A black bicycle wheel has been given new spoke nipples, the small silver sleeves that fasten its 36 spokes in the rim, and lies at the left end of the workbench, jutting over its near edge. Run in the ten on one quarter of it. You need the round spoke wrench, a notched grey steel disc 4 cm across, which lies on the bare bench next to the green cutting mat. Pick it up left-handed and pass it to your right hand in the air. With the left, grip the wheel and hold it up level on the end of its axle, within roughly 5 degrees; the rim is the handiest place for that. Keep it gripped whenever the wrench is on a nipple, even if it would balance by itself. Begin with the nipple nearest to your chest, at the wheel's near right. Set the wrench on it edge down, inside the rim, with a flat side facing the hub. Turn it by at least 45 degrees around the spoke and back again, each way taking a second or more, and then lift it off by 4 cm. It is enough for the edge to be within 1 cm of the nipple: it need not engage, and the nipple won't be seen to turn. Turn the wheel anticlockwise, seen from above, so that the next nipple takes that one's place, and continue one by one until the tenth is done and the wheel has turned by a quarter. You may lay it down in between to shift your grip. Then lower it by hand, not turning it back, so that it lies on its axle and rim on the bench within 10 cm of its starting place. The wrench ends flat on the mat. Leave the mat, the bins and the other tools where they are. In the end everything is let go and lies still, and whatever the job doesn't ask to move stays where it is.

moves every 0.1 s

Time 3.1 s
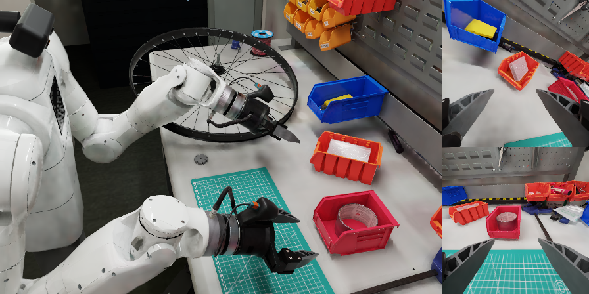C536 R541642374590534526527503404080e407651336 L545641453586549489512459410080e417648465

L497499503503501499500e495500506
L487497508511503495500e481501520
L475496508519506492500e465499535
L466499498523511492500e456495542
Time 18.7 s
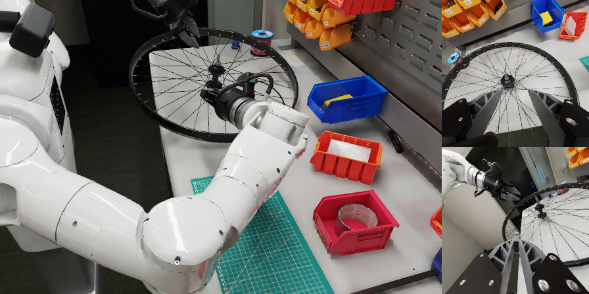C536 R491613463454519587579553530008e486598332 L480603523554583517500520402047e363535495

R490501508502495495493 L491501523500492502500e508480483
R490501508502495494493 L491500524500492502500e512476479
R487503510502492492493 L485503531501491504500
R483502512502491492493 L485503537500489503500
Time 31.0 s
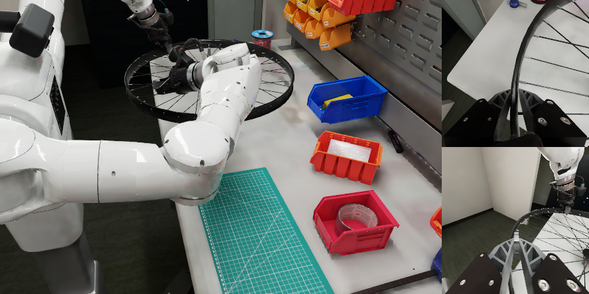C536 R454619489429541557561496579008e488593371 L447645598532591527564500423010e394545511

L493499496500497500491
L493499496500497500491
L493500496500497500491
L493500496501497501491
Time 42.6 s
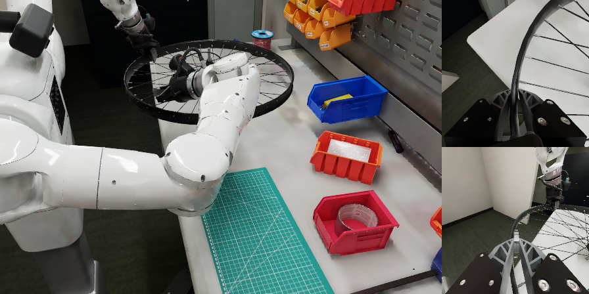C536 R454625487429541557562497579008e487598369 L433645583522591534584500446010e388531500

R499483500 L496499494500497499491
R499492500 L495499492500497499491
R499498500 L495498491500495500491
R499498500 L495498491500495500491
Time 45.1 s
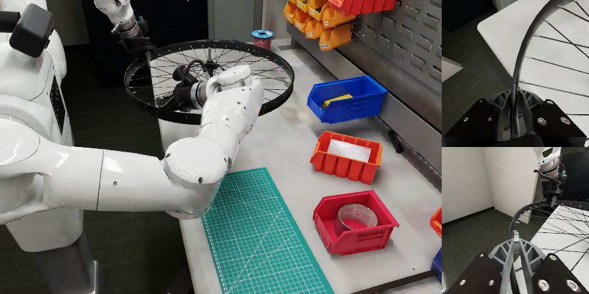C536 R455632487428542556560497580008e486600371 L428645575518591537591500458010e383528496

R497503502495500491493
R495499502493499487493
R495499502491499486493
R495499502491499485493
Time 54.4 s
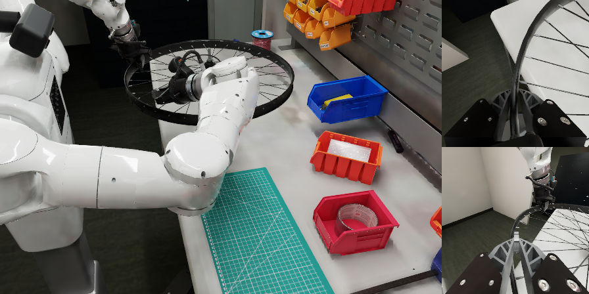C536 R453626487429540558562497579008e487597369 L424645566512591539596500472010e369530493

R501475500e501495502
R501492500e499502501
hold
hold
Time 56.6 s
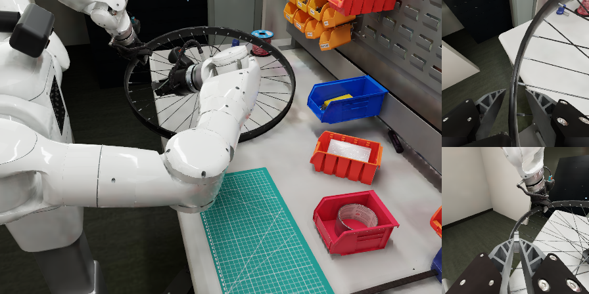C536 R454620487429540558562496578008e487596369 L425637561507581558596511474036e364529488

hold
L499492496
L499484490
L504472496500507502500
L508463505501514503500
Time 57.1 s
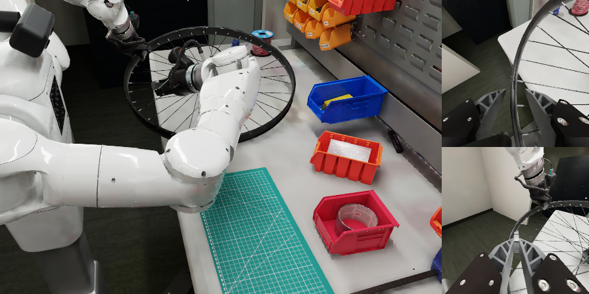C536 R454620487429540558562496578008e487596369 L425630559508582557594513467036e362527484

L512464521502517503500e489501491
L515471528502517503500
L519482531501516502500
L520488531500515503500
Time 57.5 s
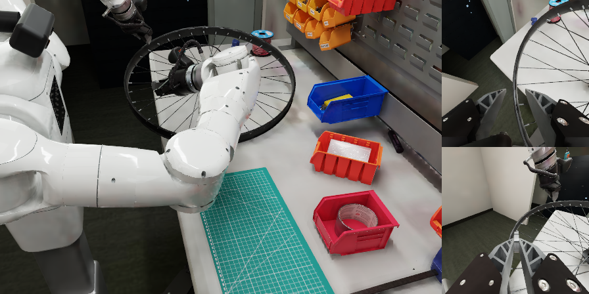C536 R454620487429540558562496578008e487596369 L431620570518582555582519445036e360529485

L516493524499511502500
L518494523499511502500
L522495524499513503500
L520495522499511502500
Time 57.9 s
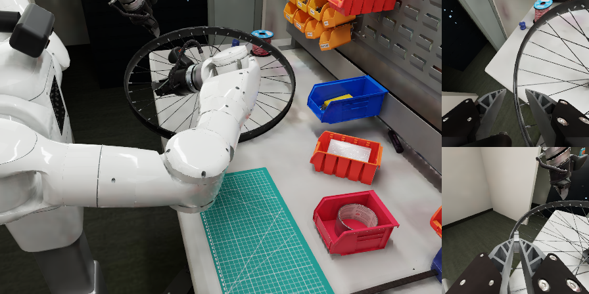C536 R454620487429540558562496578008e487596369 L438617580524583550570521431036e364533493

L522495520499511502500e521502515
L526495522499513502500e528500516
L520497520499511503500
L519499517499510503500
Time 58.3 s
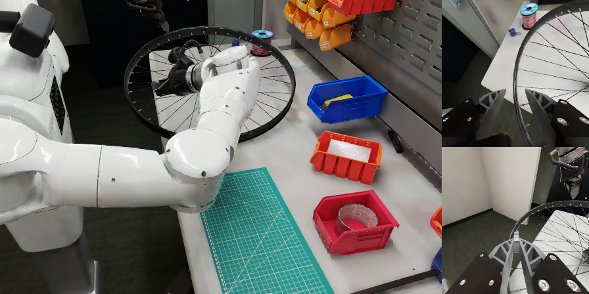C536 R454620487429540558562496578008e487596369 L447615588529585544556522420036e372535499

L522498515499511503500
L521498514499509502500e531497508
L516499511500507502500e529494503
L510500510501506503500
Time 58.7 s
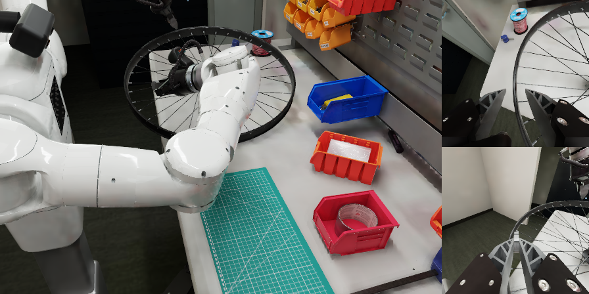C536 R454620487429540558562496578008e487596369 L455614593532586540545523414036e381535503

L510500507500505502500
L509500505499503501500
L508500504499503501500
L507500504500503501500e514499501
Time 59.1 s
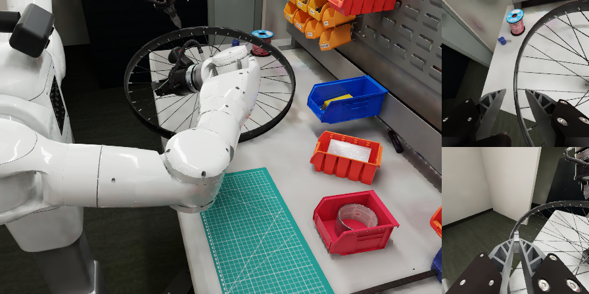C536 R454620487429540558562496578008e487596369 L458614595533587537540523411036e386536505

L507500504500503500500e513498500
L505500504500503501500
L503500504
L503500501
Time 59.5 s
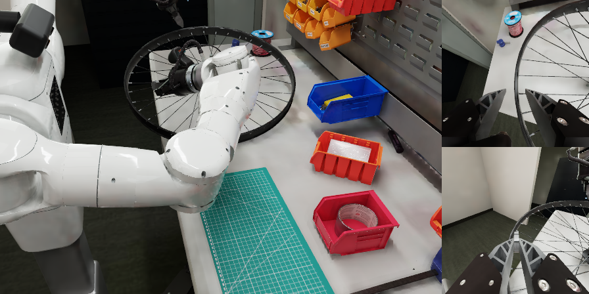C536 R454620487429540558562496578008e487596369 L460614596533587536537524410036e390536505

L502500500
hold
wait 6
L502511503
L504521506500501499500
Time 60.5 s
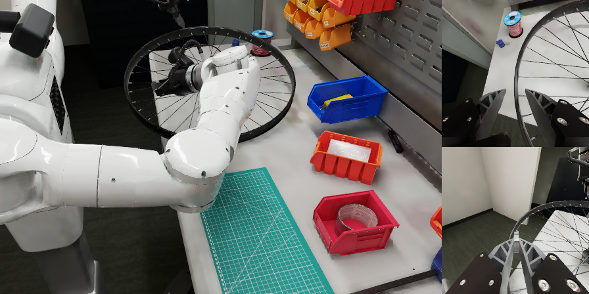C536 R454620487429540558562496578008e487596369 L461616597534587536536524410036e391537506

L506530509
L509531511
L508525509500500500495
L506519507500500500495
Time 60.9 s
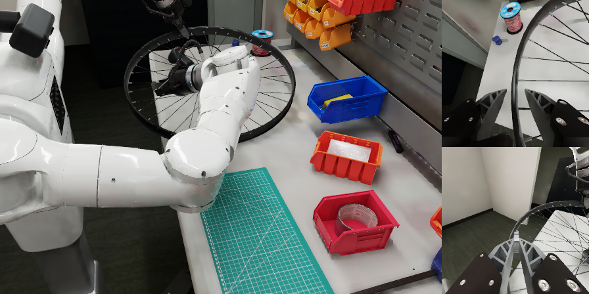C536 R454620487429540558562496578008e487596369 L464626600535587536536523409034e394543510

L504511505
L502507503
L501503502500499500469
L501501502500499499469
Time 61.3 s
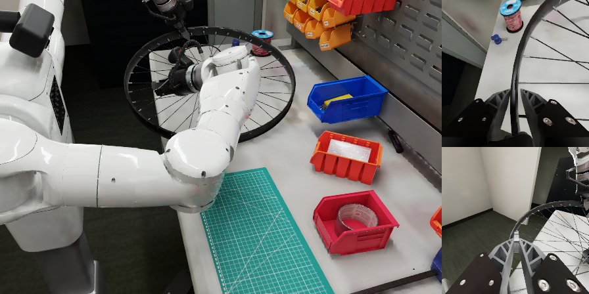C536 R454620487429540558562496578008e487596369 L465629601535587536536523410015e395545512

L500500501500500500484
L499499501500500500488
L499499501500500500488
L499499500500500500488
L497503501499499500490
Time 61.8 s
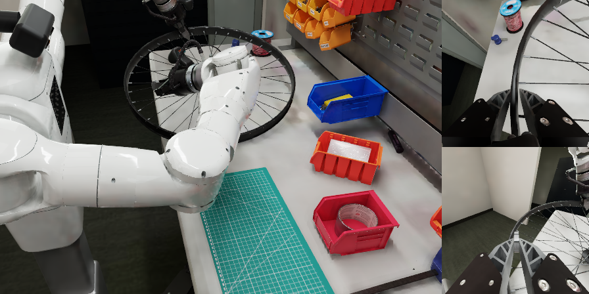C536 R454620487429540558562496578008e487596369 L465629602535587536536523410013e395546512

L494506502497497499490
L487515502493494499490
L483520502491493498490
L488515502494495498490
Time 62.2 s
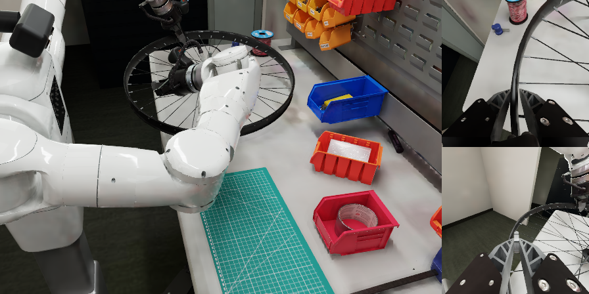C536 R454620487429540558562496578008e487596369 L461634602534589531542515411013e395549514

L490513500495496498490
L490513499494495498490
L489514499494495499490
L492512499496497499490
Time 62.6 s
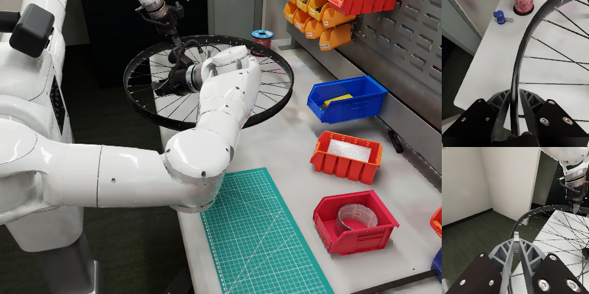C536 R454620487429540558562496578008e487596369 L456639602534590527548508413013e394552515

L494509499497498499490
L495508498497498499490
L495508498497498499490
L495507498497498499490
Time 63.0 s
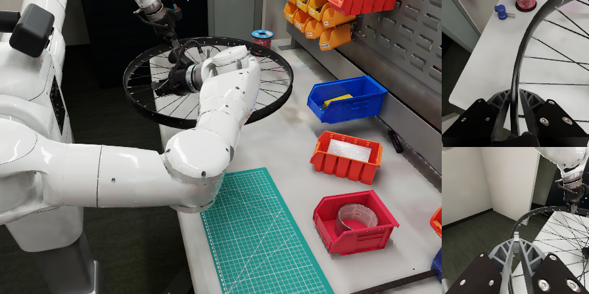C536 R454620487429540558562496578008e487596369 L455642602535590525551504414013e393554516

L495507498497498499490
L495507498497498499490
L497505498
L499502499
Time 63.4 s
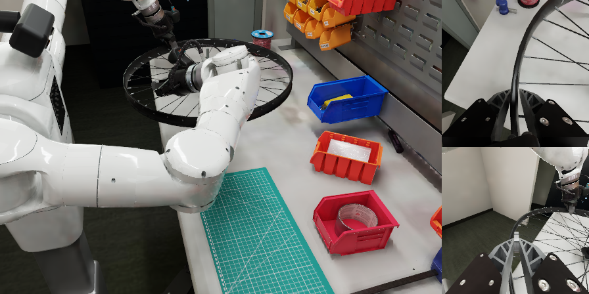C536 R454620487429540558562496578008e487596369 L453644602536591523553501415013e393555517

hold
hold
R498515500
R496530499
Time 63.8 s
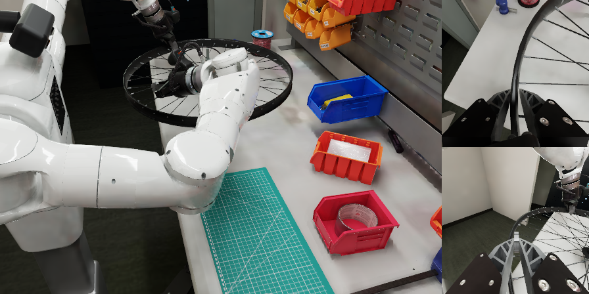C536 R453623488429540558562495579008e487597369 L453644602536591523553501415013e393555517

R496528498
R499522499
R501522500
R502519500
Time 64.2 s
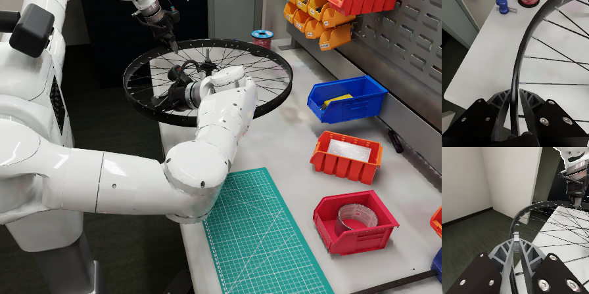C536 R452631487429540558562496579008e486601368 L453644602536591523553500415013e393555517

R501511500
R499504501497500495493
R498502501493500491493
R497497502492499488493
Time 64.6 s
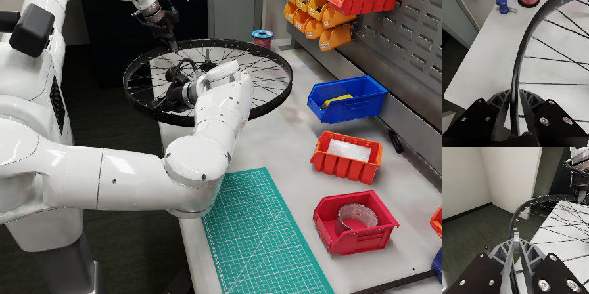C536 R452634487433549555561496579008e487598370 L453644602536591523553500415013e393555517

R498498502491500486493
R497499502491500485493
R496499502491499485493e498476517
R497500502490500485493e496476519
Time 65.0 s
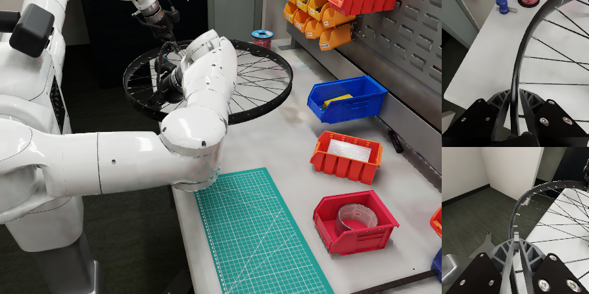C536 R451634488445569547560494580008e486588376 L453644602536591523553500415013e393555517

R496498503491500486493 Le505497499
R497499503491499485493 Le505496499
R498501502490500485493
R499501502490500485493
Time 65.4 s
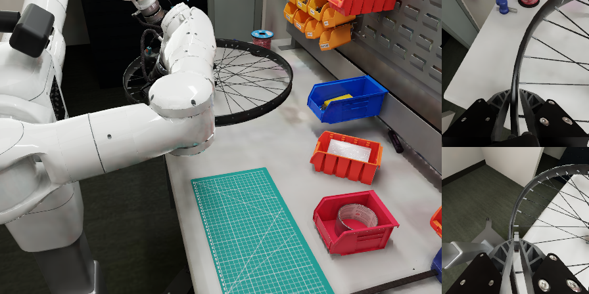C536 R449634489461585536558493581008e482577385 L453644602536591523553500415013e394555516

R500501502490500485493
R500501502491501485493
R501501502491501485493
R501502502491500486493
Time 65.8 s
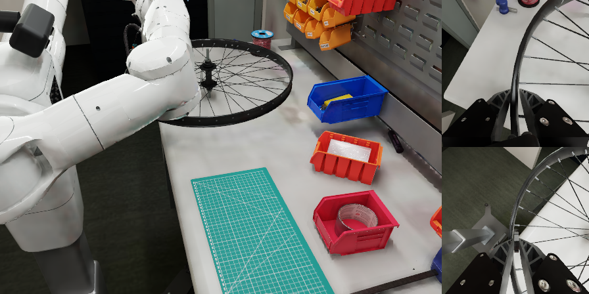C536 R448635490479595524556492582008e475567394 L453644602536591523553500415013e394555516

R501501502492500487493
R503500501499501497493
R505499500505501506493
R506499498508501512493e522511477
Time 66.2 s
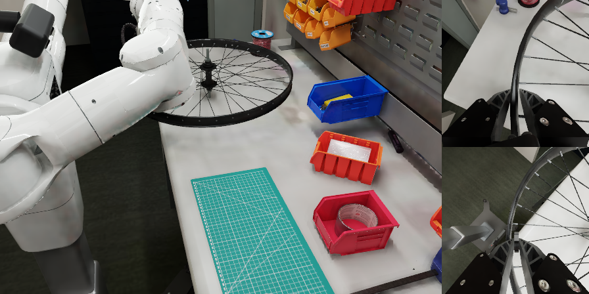C536 R448635490480595525557491582008e474566395 L453644602536591523553500415013e394555516

R502498498509500514493e522515474
R505500496509501514493
R503500497509501515493
R502500497509500515493
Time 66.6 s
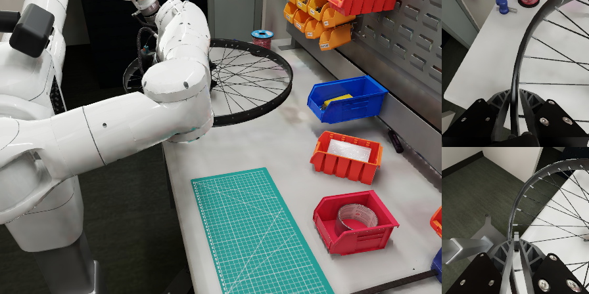C536 R449634489461585536558492581008e482574385 L453644602536591523553500415013e394555516

R503499498509500515493
R504500498509501515493
R504500498510501515493
R504501497510500514493
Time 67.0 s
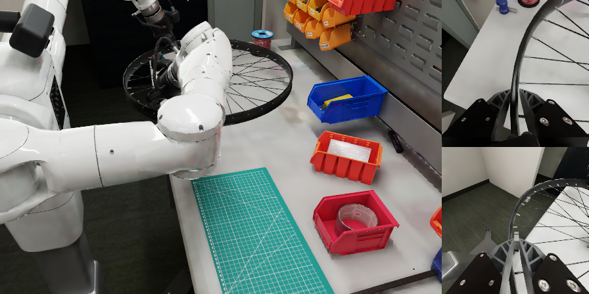C536 R450634489446571546560493580008e486584377 L453644602536591523553500415013e394555516

R504501497509500514493
R504501498509501515493
R505502498509501515493
R505503498508501514493
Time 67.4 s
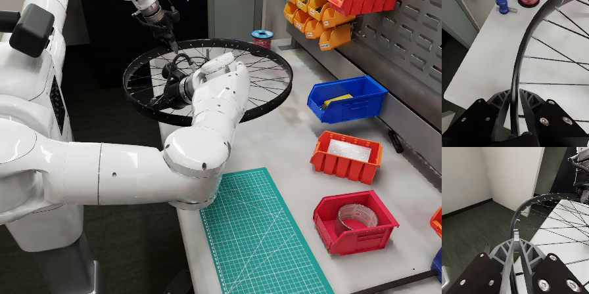C536 R451634488433551554560495580008e487596371 L453644602536591523553500415013e394555516

R505502498507501512493
R504492499504501507493
R503482500e500502498
R501472500 L493501496499496500490
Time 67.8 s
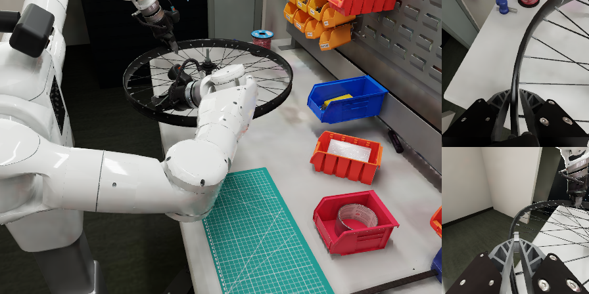C536 R452631487429541557561497579008e486601369 L453644602536591523553500415013e394555516

R500471501 L488501493499494500490
R501475500 L488501492499494500490
R502485500 L493500495500497500490
R501494500 L492500494500496500490e496489495
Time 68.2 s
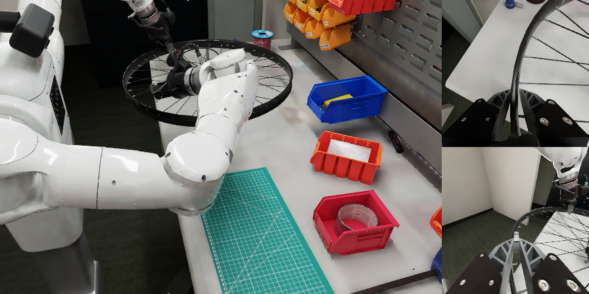C536 R452622487429540557561496579008e487598369 L448645599534591525560499420013e389551515

L491500493500495500490e496488494
L490500492499496501490
L493500494499497501490
L494500495500497500490
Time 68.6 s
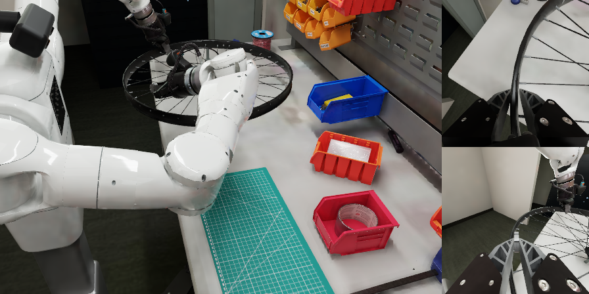C536 R452622487429540557561496579008e487597369 L445645597532591526564499423013e388547512

L494500495500497500490
L494500495500497500490
L494500495500496500490
L497500497
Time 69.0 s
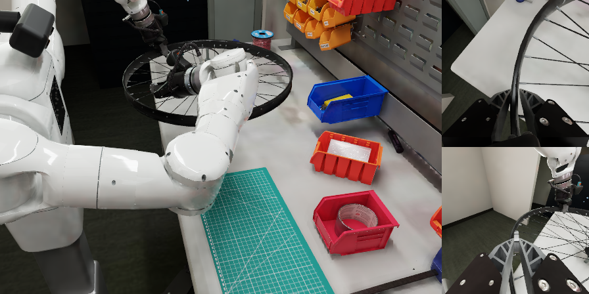C536 R452622487429540557561496579008e487597369 L443645595531591527568499427013e386545511

hold
hold
hold
R501513499
R501527498
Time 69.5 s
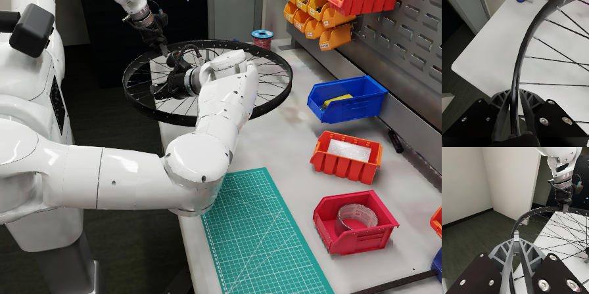C536 R452624487429540557561496579008e487598369 L443645595530591527568499427013e385545511

R501531498
R500524499
R500515500
R500510500
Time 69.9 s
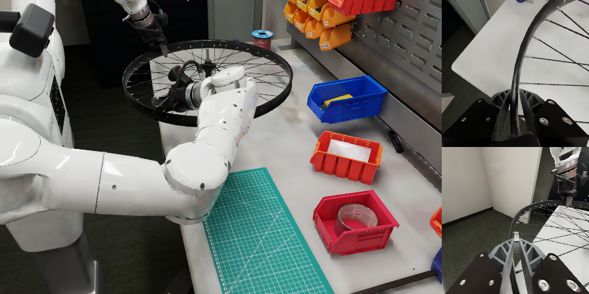C536 R453632487429540557561496579008e486602368 L443645595530591528568499427013e385545511

R499505501497500496493
R498502502494500491493
R496498503492499487493
R495499502491499486493
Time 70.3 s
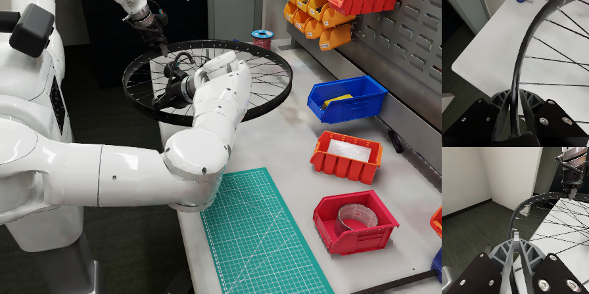C536 R453633487434552554561496579008e487597370 L443645595530591528568499427013e385545511

R496499502491499485493
R496500502491499485493
R496500503491499485493e496476518
R496501502491500485493e494477520
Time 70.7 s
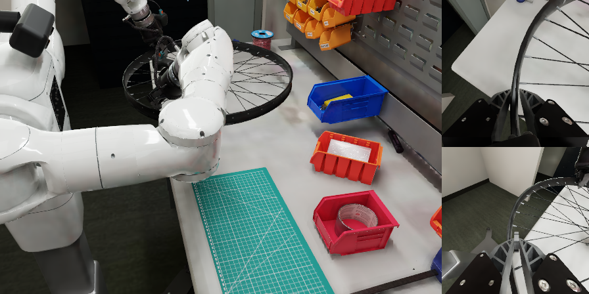C536 R451633488449574544560494580008e486584378 L443645595530591528568499427013e385545511

R495499503491500486493
R496500503491499485493
R497501502491499485493
R498501502490500485493
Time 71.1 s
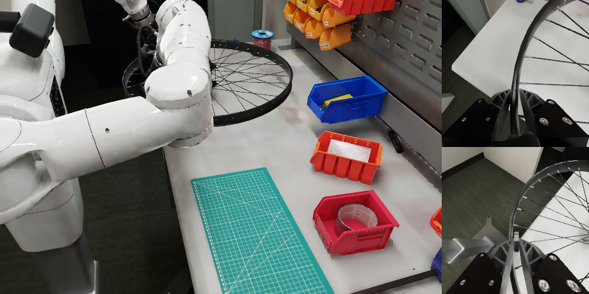C536 R449633489465588533558493581008e481574387 L443645595530591528568499427013e386545511

R498502502490500485493
R499502503491500485493
R500502502492500486493 Le505498500
R500502502492500487493 Le505498500
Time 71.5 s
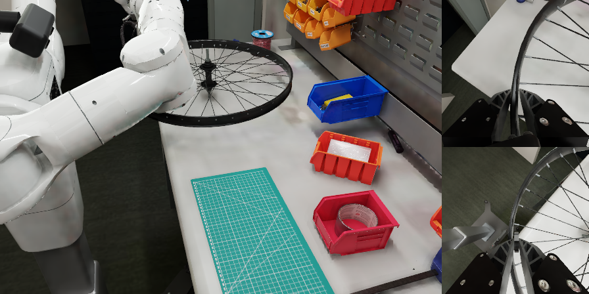C536 R448633489481596523557492582008e473565396 L443645595531591528568499427012e386545511

R502501501498500497493
R504500500505500506493e511501487
R505500499508500512493e522510476
R505501497508500513493
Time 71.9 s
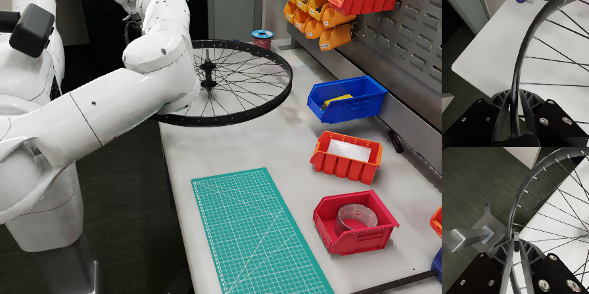C536 R449633489475593527557492581008e476565392 L443645595531591528568499427012e386544511

R503501497509500514493
R502500498510500514493
R501500498510500515493
R501501497510500515493
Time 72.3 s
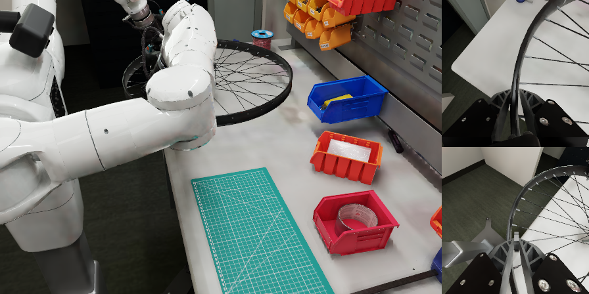C536 R451633489457581539559492580008e484576382 L443645595530591528568499427013e386544511

R502501497510500515493
R502501498509500515493
R502501498509500515493
R503502498510500515493
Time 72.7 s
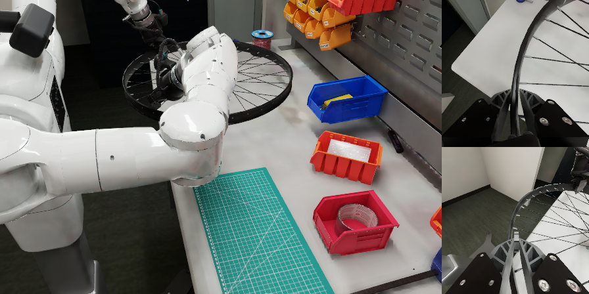C536 R451632488441564549560494580008e487588374 L443645595530591528568499427013e387544511

R504503498510500514493
R503503498509501514493
R503502498508501514493
R503503498507500513493
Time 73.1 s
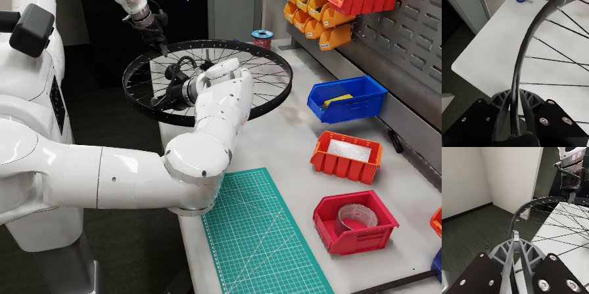C536 R452633487430545556561496579008e487598369 L443645595530591528568499427013e386544510

R502493500504500507493
R501483501
R500472501e501495500 L494500495500497500490
R500472500e501495500 L489500491499495500490
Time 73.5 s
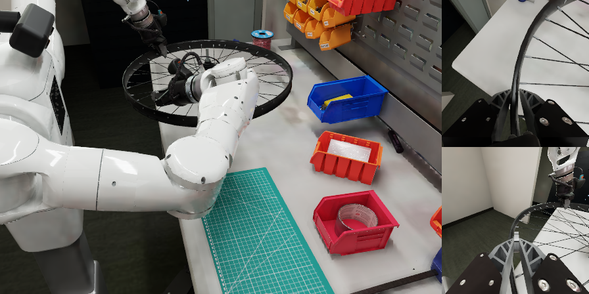C536 R453627487429541557561497579008e487599369 L442645594530591528569499428012e386543510

R500475501 L489500491499495501490
R499485500 L493499495500496501490
R499494500 L493499494501496500490
L492499493501495500490
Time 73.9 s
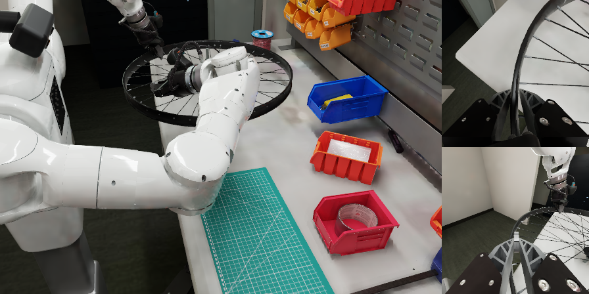C536 R453620487429541557561497579008e487597369 L439645591528591529574499433013e384540508

L492499492500495500490
L494499494500497500490
L495499495500497500490
L495499496500497501490
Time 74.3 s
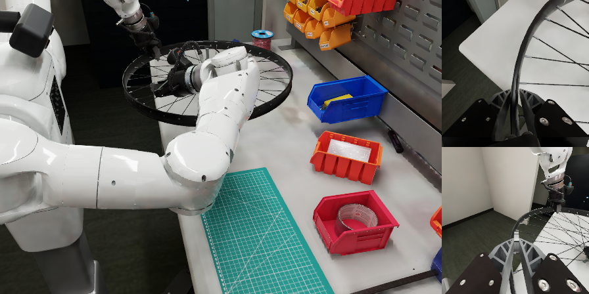C536 R453620487429541557561497579008e487597369 L436646587526592530578498437013e383538505

L495499496501497500490
L494499495501497500490
L496499497
L498499500
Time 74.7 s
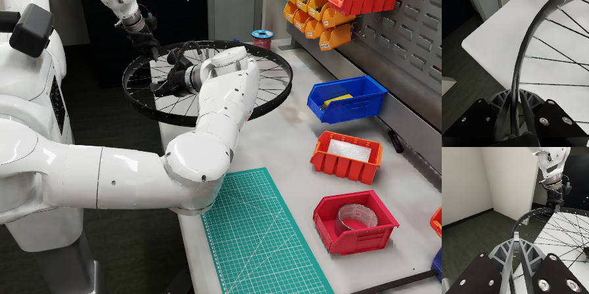C536 R453620487429541557561497579008e487597369 L434646586525592531580499440013e382536504

hold
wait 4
R499515500
R499530499
R499526498
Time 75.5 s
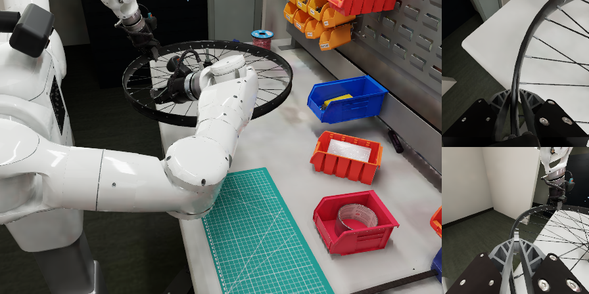C536 R452627487428541557561496579008e487600369 L434646586525592531580499440013e382536504

R501519499
R502519500
R501518499
R500511499
